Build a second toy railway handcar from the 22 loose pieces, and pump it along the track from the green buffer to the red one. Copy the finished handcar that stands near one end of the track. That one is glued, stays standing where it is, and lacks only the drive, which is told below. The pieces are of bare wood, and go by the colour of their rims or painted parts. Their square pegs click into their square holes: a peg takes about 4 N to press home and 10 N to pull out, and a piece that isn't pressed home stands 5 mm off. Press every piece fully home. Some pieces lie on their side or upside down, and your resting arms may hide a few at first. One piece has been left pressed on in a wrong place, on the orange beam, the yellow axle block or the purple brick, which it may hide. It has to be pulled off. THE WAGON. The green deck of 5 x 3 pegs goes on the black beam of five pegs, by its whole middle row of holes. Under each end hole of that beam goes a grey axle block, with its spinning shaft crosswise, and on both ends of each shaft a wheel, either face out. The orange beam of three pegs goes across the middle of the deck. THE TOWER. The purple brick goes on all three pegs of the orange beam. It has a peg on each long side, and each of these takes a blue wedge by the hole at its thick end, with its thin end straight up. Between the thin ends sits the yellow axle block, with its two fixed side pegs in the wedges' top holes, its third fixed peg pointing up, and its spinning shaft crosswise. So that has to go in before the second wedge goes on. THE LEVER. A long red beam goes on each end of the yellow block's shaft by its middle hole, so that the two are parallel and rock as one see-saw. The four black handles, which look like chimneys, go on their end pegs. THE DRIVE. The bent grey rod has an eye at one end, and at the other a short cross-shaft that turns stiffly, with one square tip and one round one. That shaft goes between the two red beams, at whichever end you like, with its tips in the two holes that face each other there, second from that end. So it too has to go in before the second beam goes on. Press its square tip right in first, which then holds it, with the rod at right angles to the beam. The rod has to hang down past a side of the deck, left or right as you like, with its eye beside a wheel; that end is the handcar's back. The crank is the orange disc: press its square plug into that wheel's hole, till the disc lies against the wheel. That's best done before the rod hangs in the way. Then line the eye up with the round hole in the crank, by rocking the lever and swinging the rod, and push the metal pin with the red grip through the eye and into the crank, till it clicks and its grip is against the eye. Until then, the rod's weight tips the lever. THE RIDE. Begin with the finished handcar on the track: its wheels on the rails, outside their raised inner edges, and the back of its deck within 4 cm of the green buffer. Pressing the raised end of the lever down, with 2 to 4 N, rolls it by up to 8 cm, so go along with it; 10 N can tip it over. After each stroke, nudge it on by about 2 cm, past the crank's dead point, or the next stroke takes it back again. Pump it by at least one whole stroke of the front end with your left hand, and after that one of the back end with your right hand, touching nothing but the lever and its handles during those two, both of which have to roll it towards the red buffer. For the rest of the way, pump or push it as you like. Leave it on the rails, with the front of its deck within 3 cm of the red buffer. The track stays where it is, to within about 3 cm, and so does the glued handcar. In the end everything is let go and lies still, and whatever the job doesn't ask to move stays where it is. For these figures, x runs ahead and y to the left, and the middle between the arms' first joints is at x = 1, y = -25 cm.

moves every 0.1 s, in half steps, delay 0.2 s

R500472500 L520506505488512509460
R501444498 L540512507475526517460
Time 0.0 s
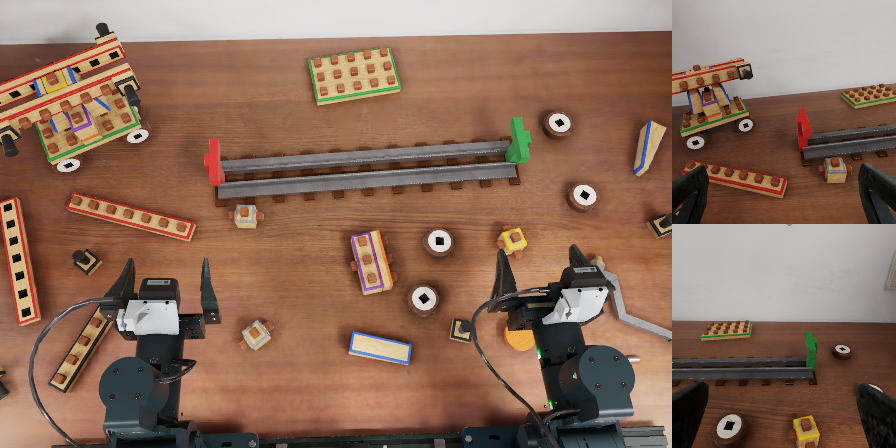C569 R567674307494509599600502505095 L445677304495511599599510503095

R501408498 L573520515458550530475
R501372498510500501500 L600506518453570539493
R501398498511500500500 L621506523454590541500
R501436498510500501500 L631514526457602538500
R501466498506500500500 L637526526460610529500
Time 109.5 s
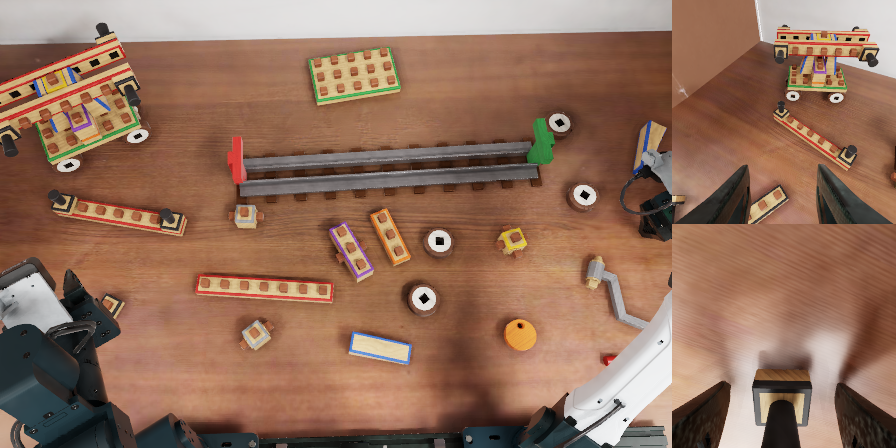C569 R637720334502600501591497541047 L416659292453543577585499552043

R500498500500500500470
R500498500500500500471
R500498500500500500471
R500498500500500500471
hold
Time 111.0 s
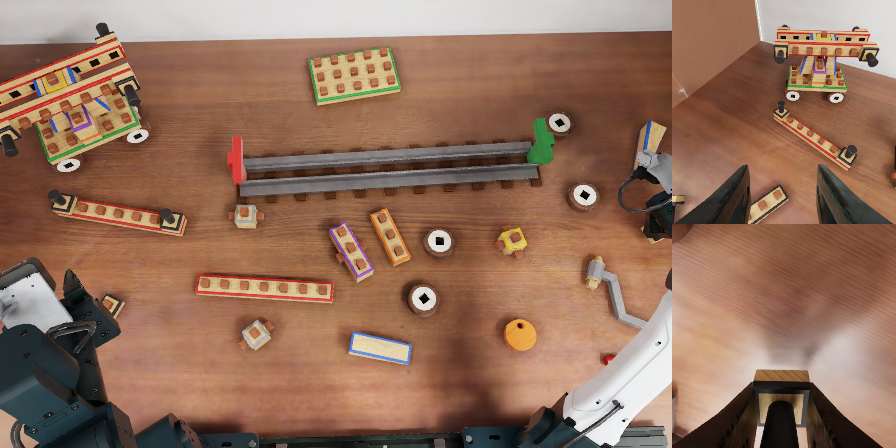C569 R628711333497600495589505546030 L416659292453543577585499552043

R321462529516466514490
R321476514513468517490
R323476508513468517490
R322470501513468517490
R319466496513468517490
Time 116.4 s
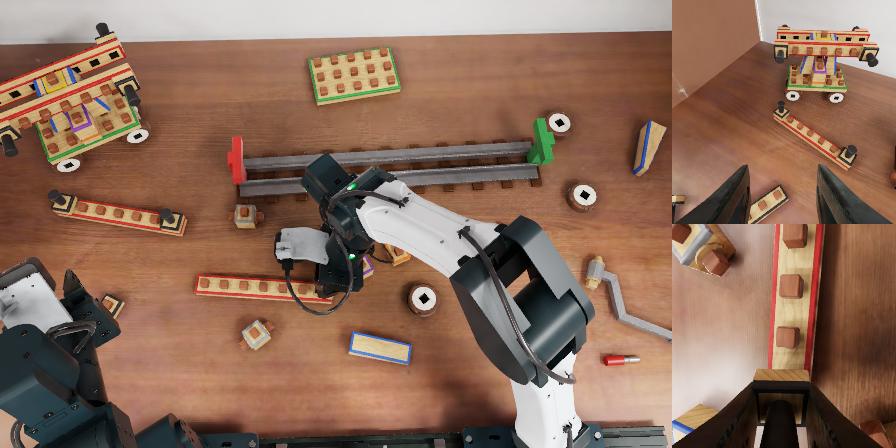C569 R494713304467591474501527596030 L416659292453543577585499552043

R495500496
hold
hold
hold
hold
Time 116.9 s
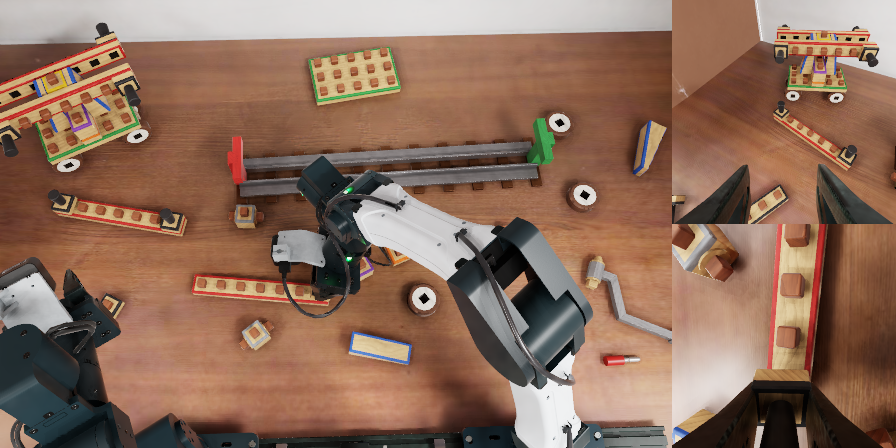C569 R493714304467591474501527596030 L416659292453543577585499552043

R497502497507502492490
R498506495512504483490
R499506497518504479490
R503504503522504474490
R505506504524504472490
R504506506525502471490
R506508506525502471490
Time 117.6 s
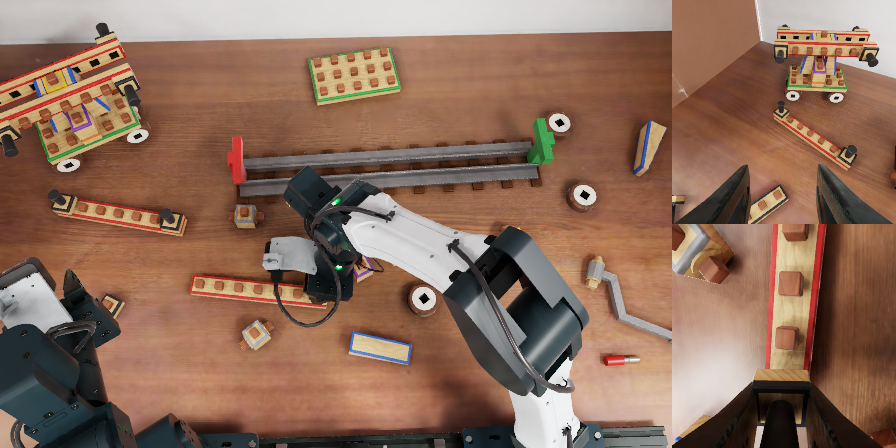C569 R492714302476595482505519598030 L416659292453543577585499552043

R506508506523502470490
R506508506523502470490
R506508508525502471490
R509516510520502473490
R514522509515504476490
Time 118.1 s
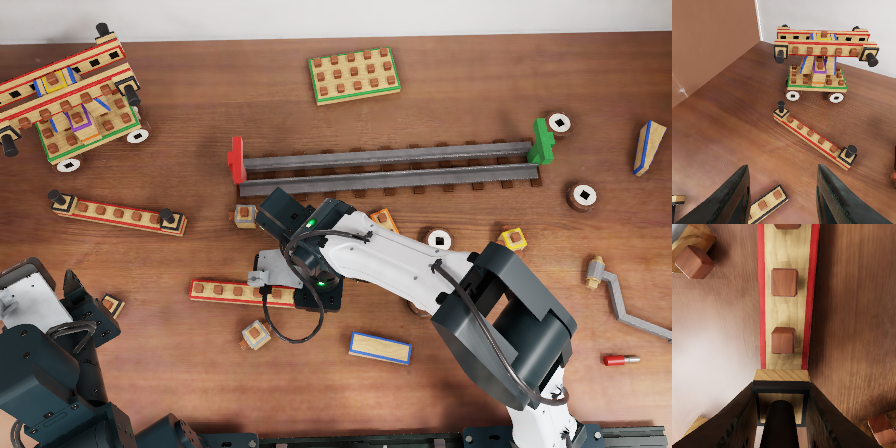C569 R492715301491600496506505600030 L416659292453543577585499552043

R516526508510504478490
R516524508507502481490
R519524507503502484490
R521528505500502487490
R524534504498502489490
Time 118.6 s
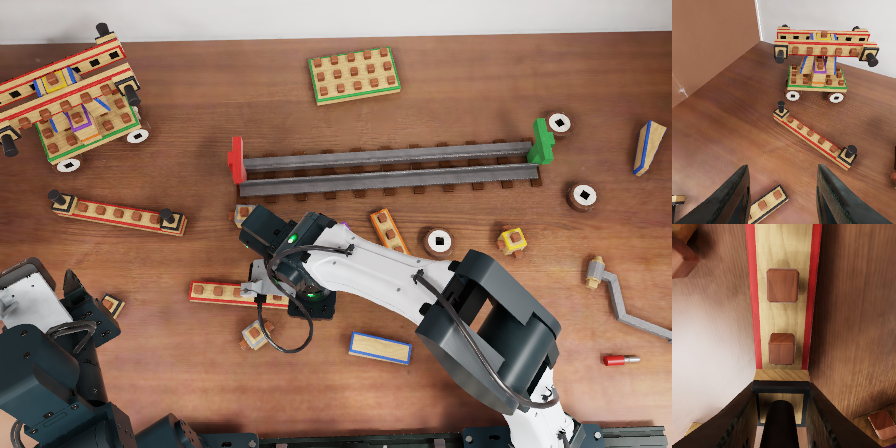C569 R491716301499600501506499600030 L416659292453543577585499552043

R529538502494502487490
R532538500494502487490
R528538499494502487490
R529538497494502487490
R529538497494500487490
R529538497494500487490
R529538497494502487490
R529538497494502487490
R529538497494502487490
R529538497494500487490
R520524503497500490490
R514512509499502496490
R511508512
R506502513501502498490
R506502513
R506502513
R508502513
R506502513
R508504513
R508504513
R506502513
R507502511
R506502513
R506502513503502499528 L500500500500500500511
R506502513503502499528 L500500500500500500511
R507502511503500499523 L500500500500500500506
R500496506
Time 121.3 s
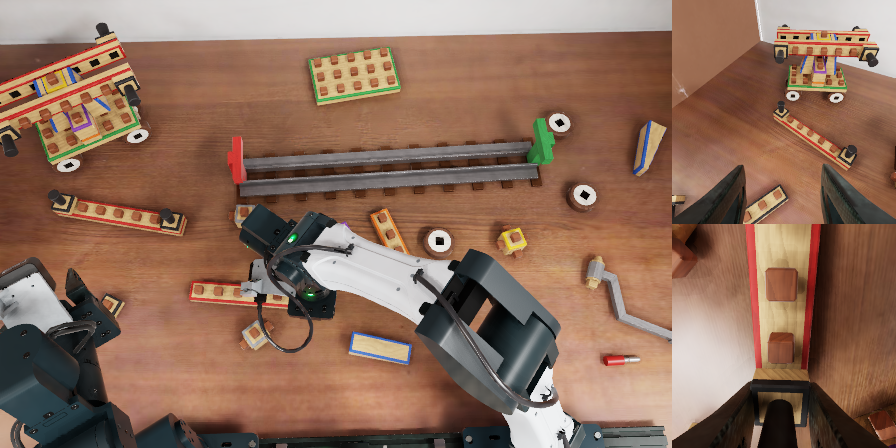C569 R492717301499600500507500600056 L416659292453543577585499552053

R497494503
R497494503
R496494501
R496474501 L479516499489498500500
R498454499 L460534499480496502500
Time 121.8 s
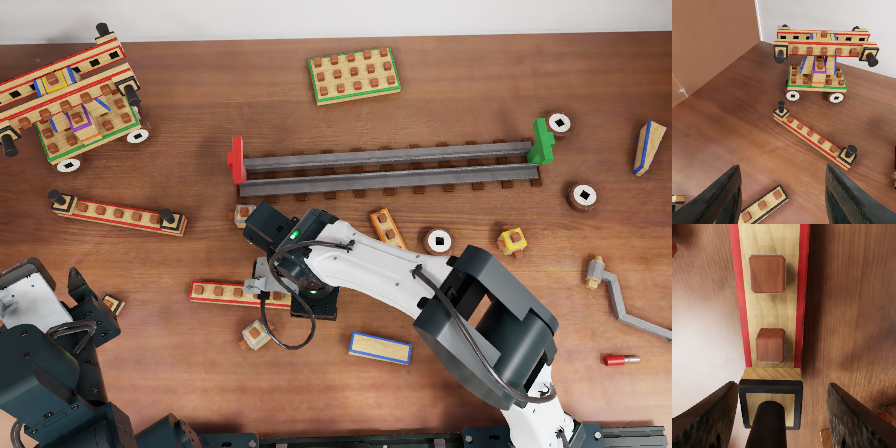C569 R493718302500600501507499600057 L416659292453543577585499552053

R495432502 L430562488466496501500
R487414508506500506500 L414578481458500500500
R482422511507500509500 L409594462455504497500
R481440512509500512500 L415598453458512492500
R487458508507500509500 L422596437469514491500
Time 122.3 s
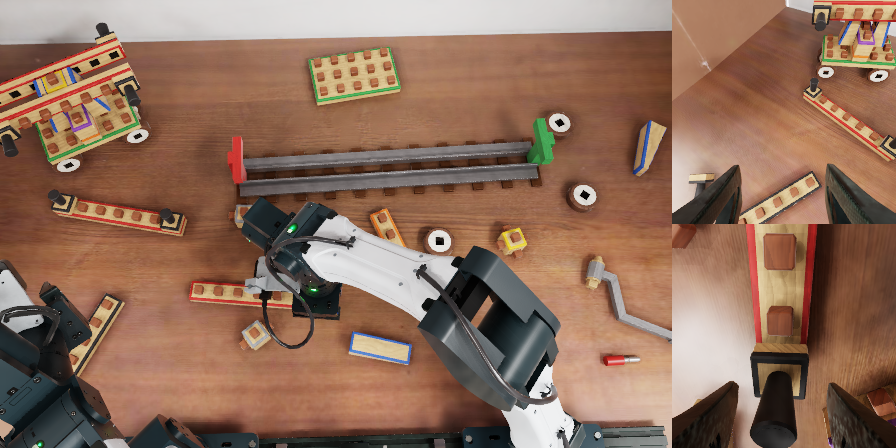C569 R494712301503600499507501600057 L400672288448561560579507561053

R490468505506500508500 L429592431476516490500
R492468506506500508500 L445592421487518489500
R492468504504500508500 L451588417495518490500
R492470504504500506500 L465586418503516492500
R493480502 L471578424510514497500
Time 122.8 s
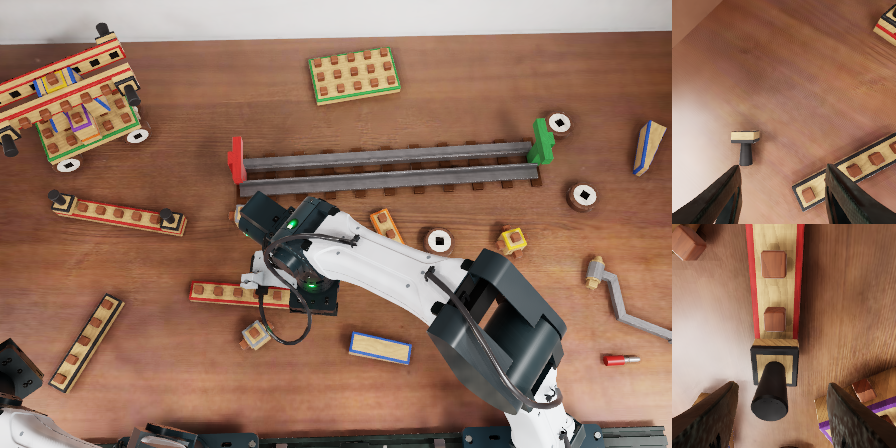C569 R493709302501600500507500600057 L383694269457578546577506563053

R495490502 L478570452513514500500
L483564477512514502500
L487548508509512503500
L490538522507510505500
L497518522506506502500
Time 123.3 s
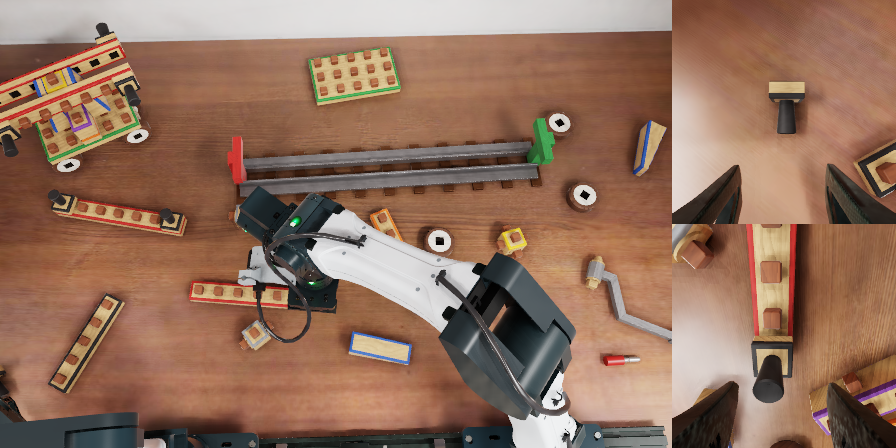C569 R492706303499600502507498600057 L376710257460577550578500562053

L505510517506504500500
L507502511506502500500
L505500510504502499500
L506500508
L506498508
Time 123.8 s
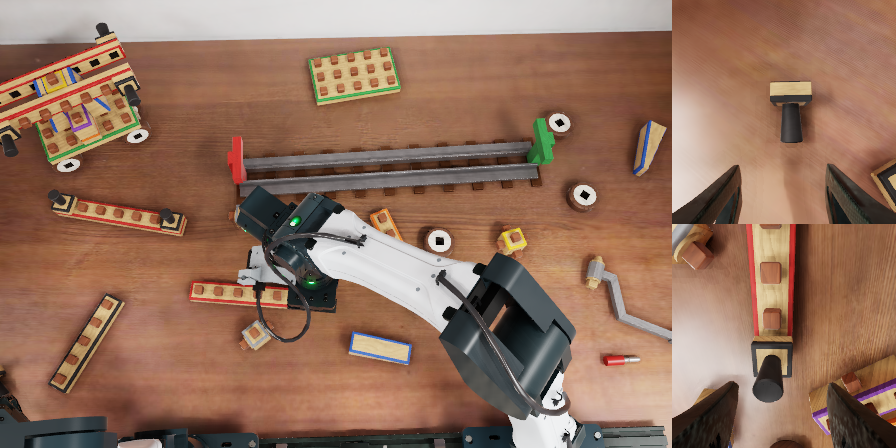C569 R492706303499600502507498600057 L375712258460576550579501561053

L504498508
L504500506
L502500505
hold
hold
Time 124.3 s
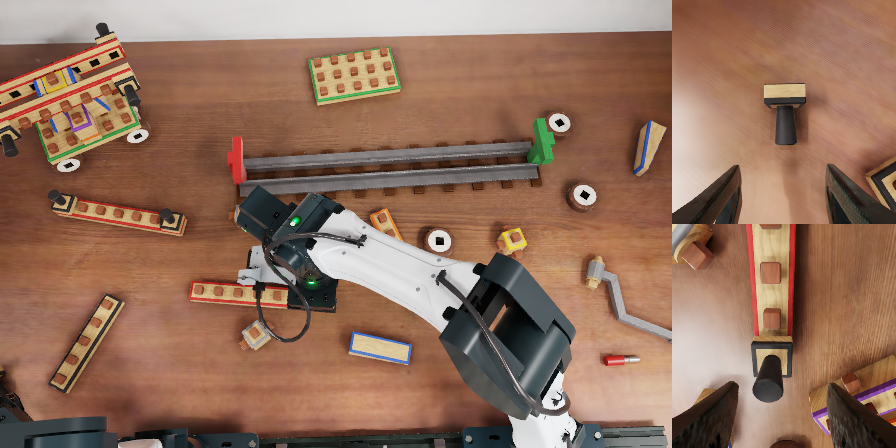C569 R492706303499600502507498600057 L375713259461576552580500560053

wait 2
L493510508
L490520518
L495522513501498496500
L499526510500494494500
L494524506499494496500
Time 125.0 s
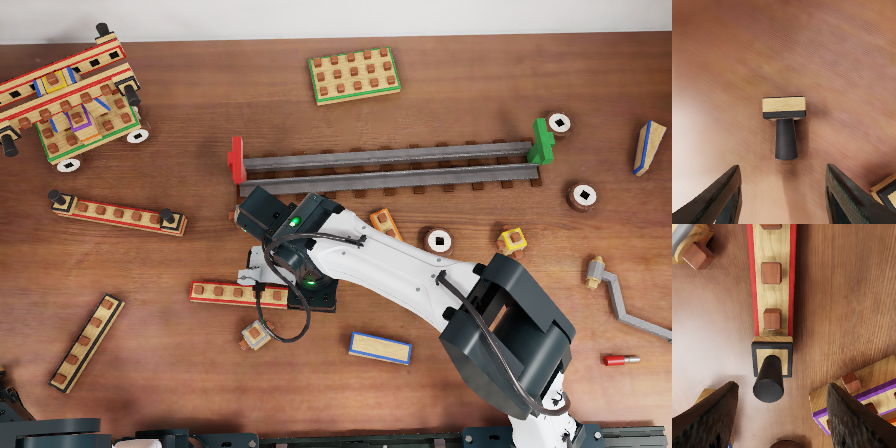C569 R492706302499600502507498600057 L374714262460574554581501559053

L493526508498496495500
L497522501496496494500
L496520501495496496500
L492518499496496499500
L494520500495496496500
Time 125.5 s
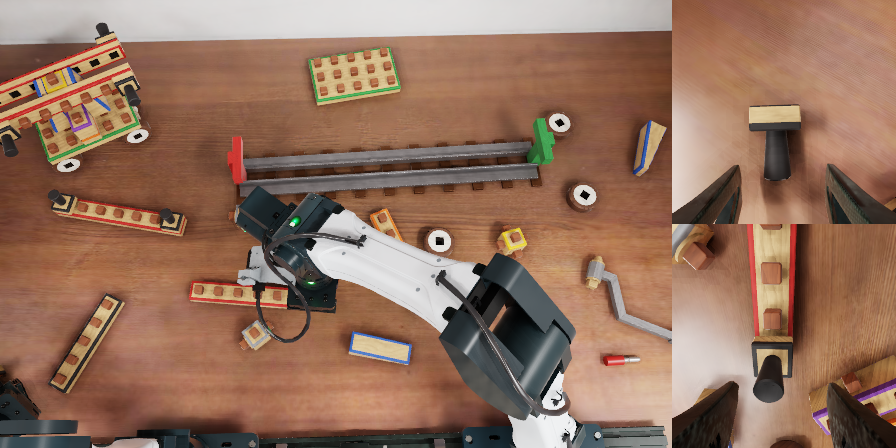C569 R492706302499600502507498600057 L372717265460574554580500560053

L496520499495496496500
L494516498494496498500
L495512496496496499500
L498510495497496497500
L498510493497496497500
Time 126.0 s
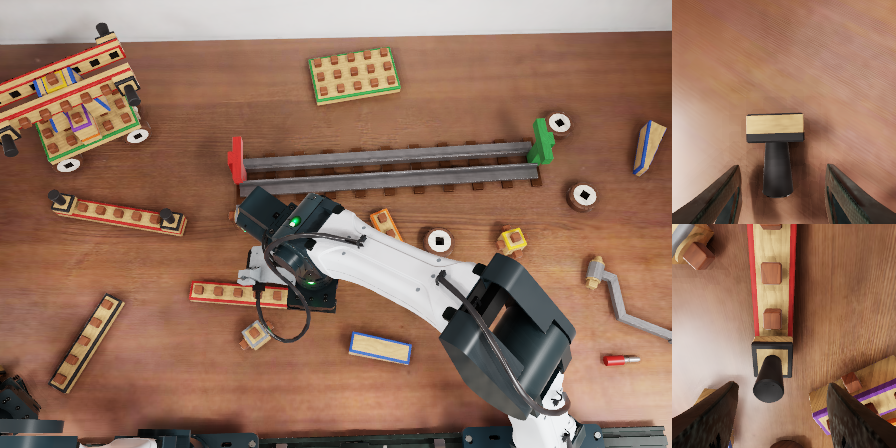C569 R492706302499600502507498600057 L371719266460574554580499560053

L498508493496496499500
L498506493
L500506494
L500506494
L499504496
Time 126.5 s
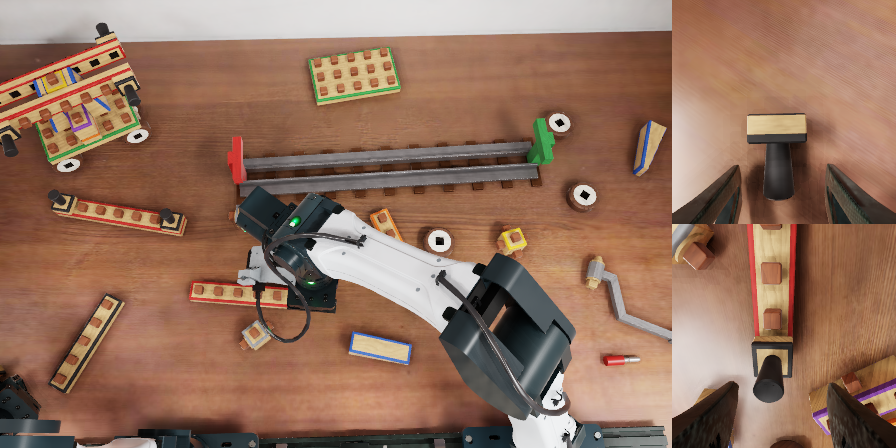C569 R492706302499600502507498600057 L371719266460574554579499561053

L499504497
hold
hold
hold
hold
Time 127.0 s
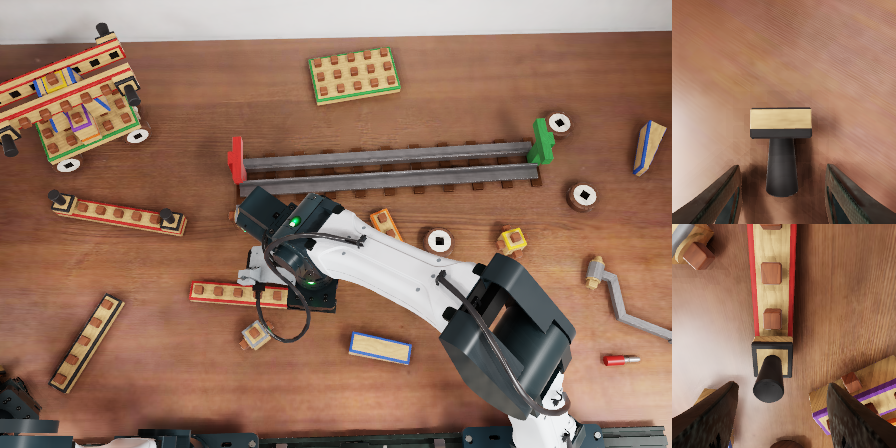C569 R492706302499600502507498600057 L371720265460575552579500561053

L502500501500500500460
L502500501500500500460
L500500500500500500468
L498498499500500500483
L500498500500500500484
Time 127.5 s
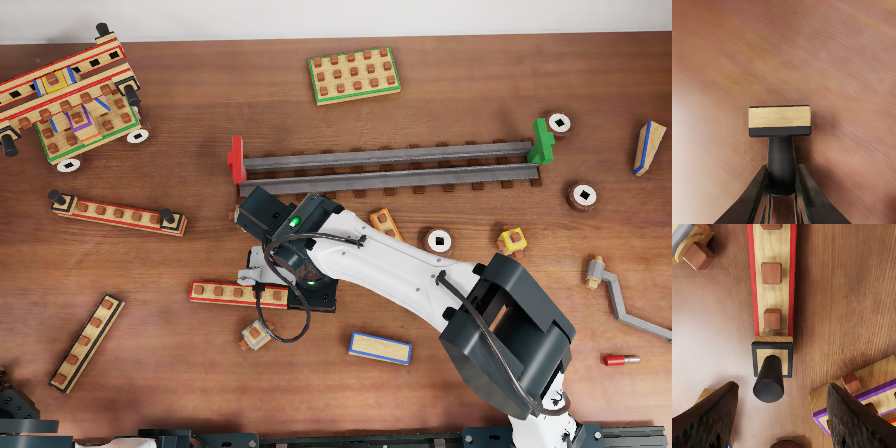C569 R492706302499600502507498600057 L371720265460575552579500561017

L500498500500500500484
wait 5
L498470499
L498444499
L510420531506502489490
L511404561514502484490
L533418594520498467490
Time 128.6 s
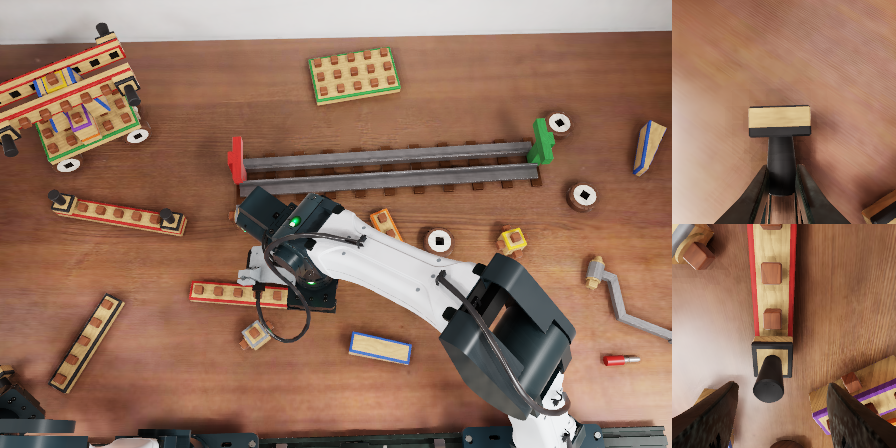C569 R492706302499600502507498600057 L377717266468579552579491561017

L557438611523494451490
L583454614520490437490
L593456609514486431490
L602452597505484430490
L608450591500482428490
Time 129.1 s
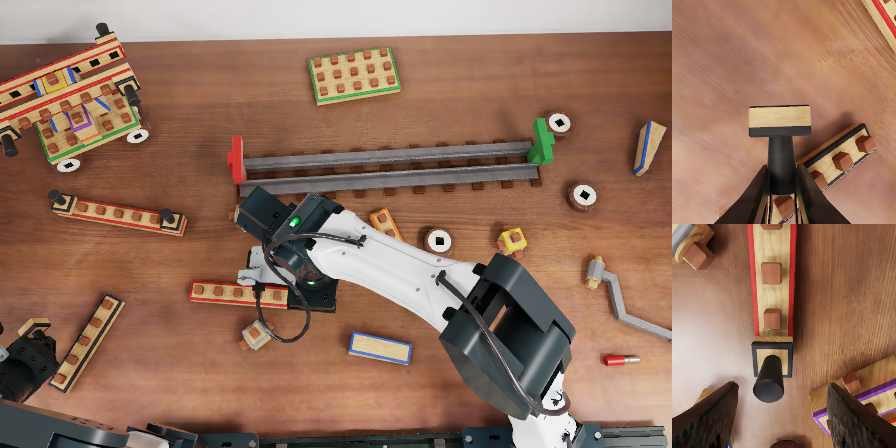C569 R492706302499600502507498600057 L396709286502582557570458558017

L618450575487480428490
L625450567479480427490
L631450550467478429490
L635452538459478431490
L632456523448478437490
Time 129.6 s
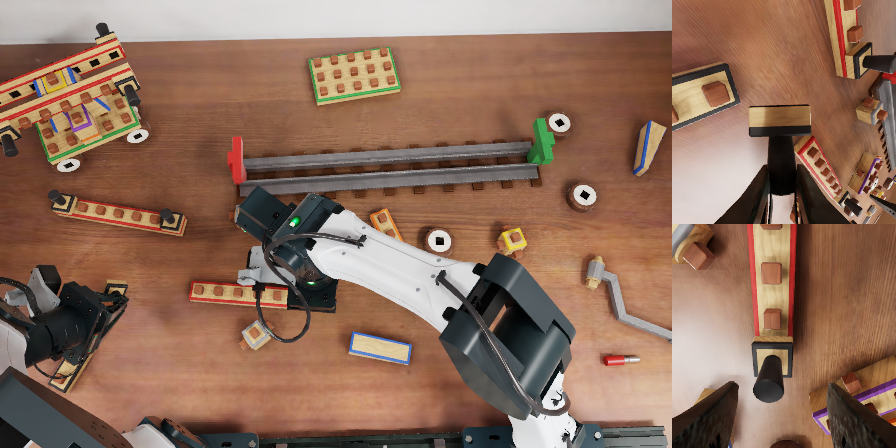C569 R492706302499600502507498600057 L425703298542580543540441570017

L627460512441478444490
L604478505444478455490
L587492501447480465490
L549512506466482477490
L521526512481486487490
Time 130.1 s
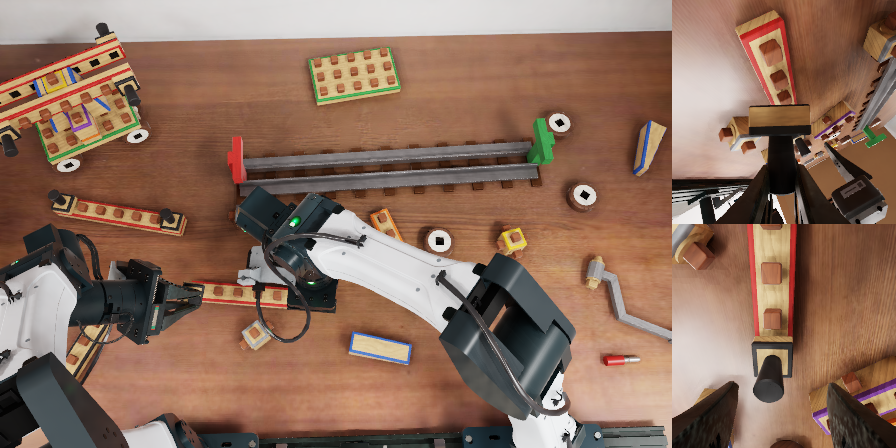C569 R492706302499600502507498600057 L452699297566573516518463591017

L505522510492490493490
L506512500494494494490
L506504500498496495490
L506502502
L504500499
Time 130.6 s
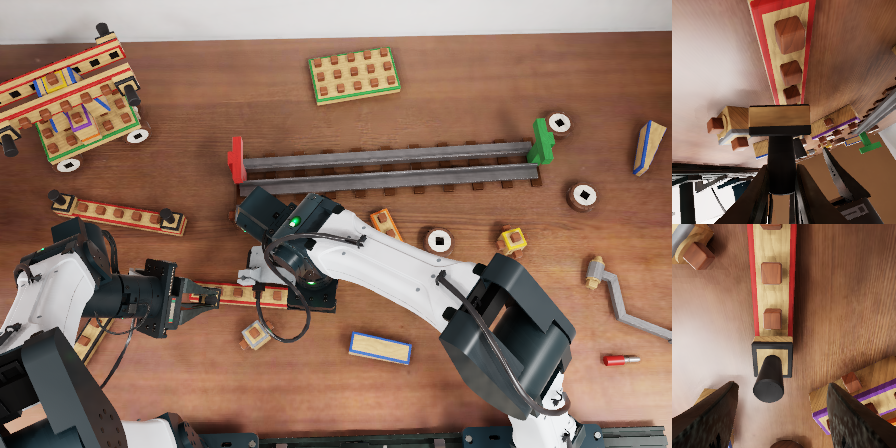C569 R492706302499600502507498600057 L454702297568572513512470595017

L504500501
hold
hold
hold
hold
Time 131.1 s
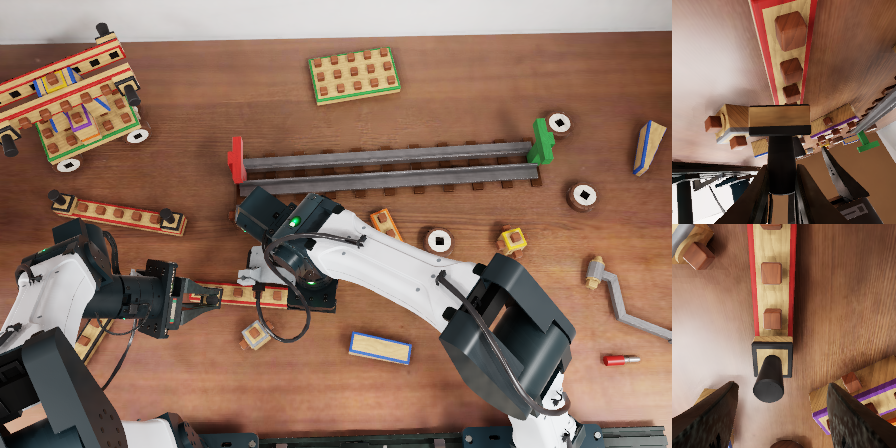C569 R492706302499600502507498600057 L454702298569571514511470595017

hold
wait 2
L493508502
L483514505502502501490
L482516504
L477514507505504504490
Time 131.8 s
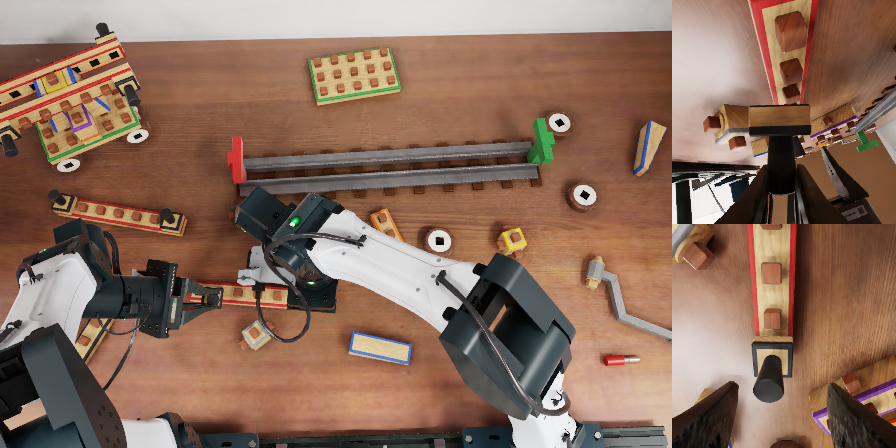C569 R492706302499600502507498600057 L454704297570570513511472595017

L478508509509504505490
L477508511509504505490
L478504514508504507490
L478502516506504506490
L479498518506504506490
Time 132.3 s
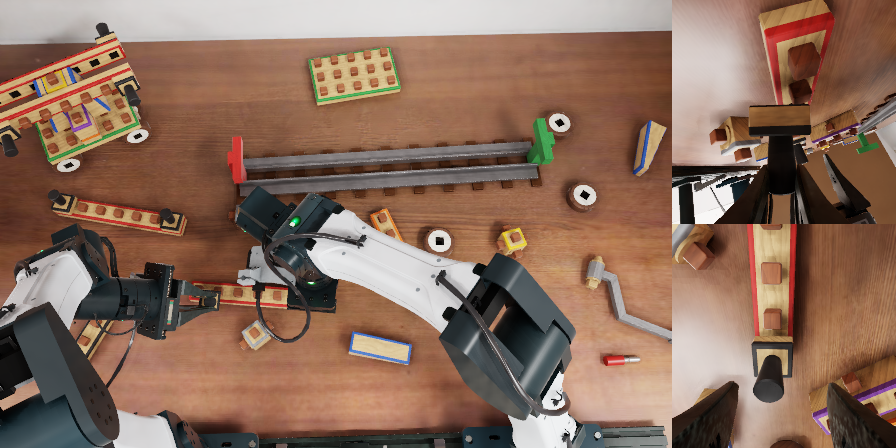C569 R492706302499600502507498600057 L452707298571569513510471595017

L476498521508502507490
L475496523508502507490
L472498524507502509490
L475498523507502509490
L477498517507504509490
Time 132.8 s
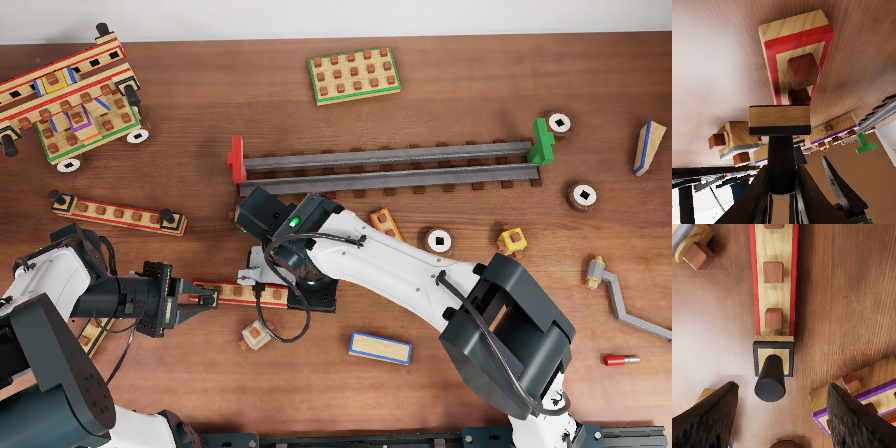C569 R492706302499600502507498600057 L452707299571569513510471595017

L478498514506504508490
L478498514506504508490
L478498514506502508490
L479498512506502508490
L484498509506502508490
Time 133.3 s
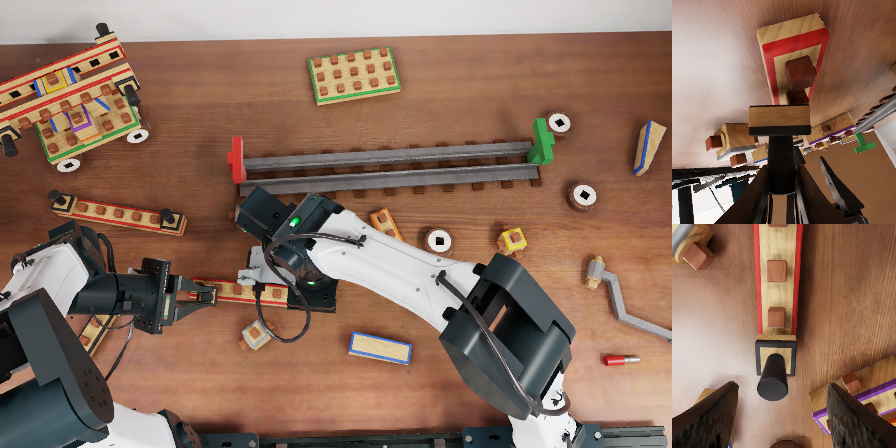C569 R492706302499600502507498600057 L451707300571569514511470595017

L492500506502502505490
L495500502
L496500501
hold
hold
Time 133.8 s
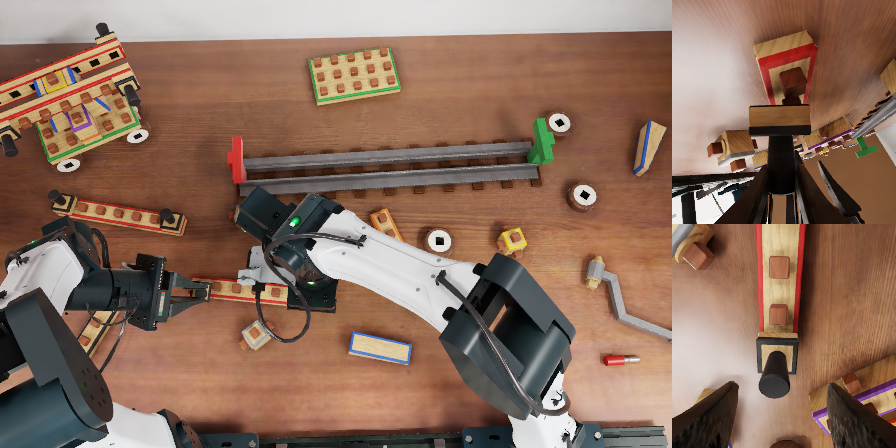C569 R492706302499600502507498600057 L449707301569571514513469594017

L503498503
L503498503
L501498504
L500498506
L499500508
L497500508
L497500508
L497500509
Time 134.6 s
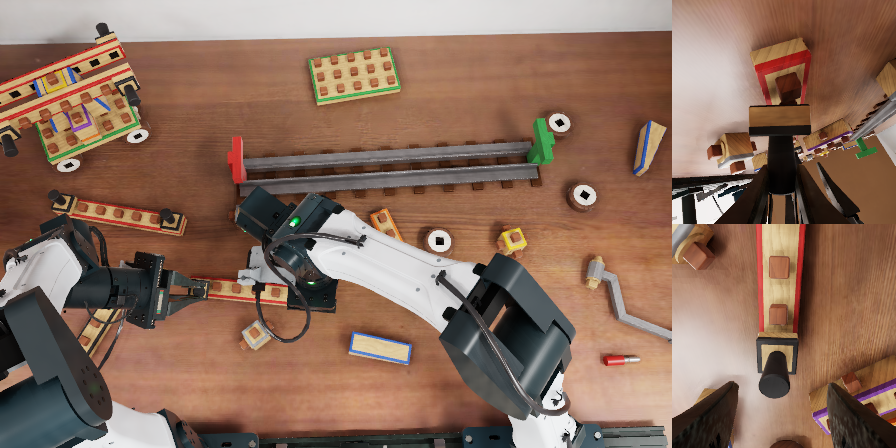C569 R492706302499600502507498600057 L448707302568571514513469594018

L497500508
L497502508
hold
hold
hold
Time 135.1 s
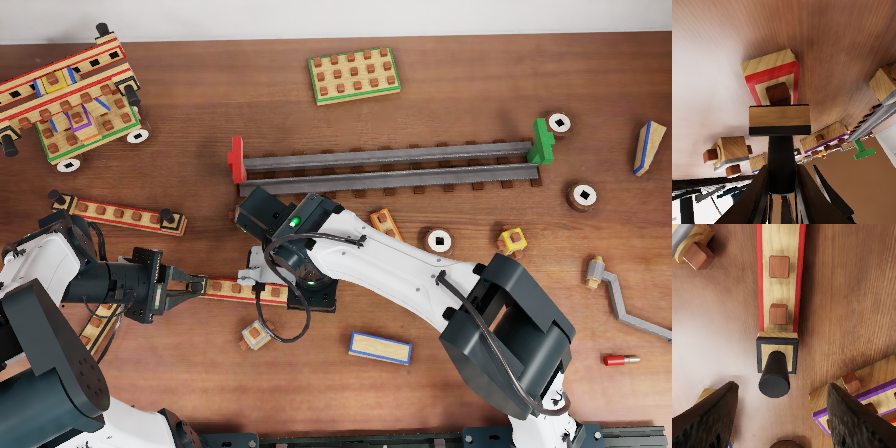C569 R492706302499600502507498600057 L447707304568571514513469594018

hold
L499502504493500495490
L493504508486502491490
L493504508481502487490
L494502506480502485490
L494504504482502485490
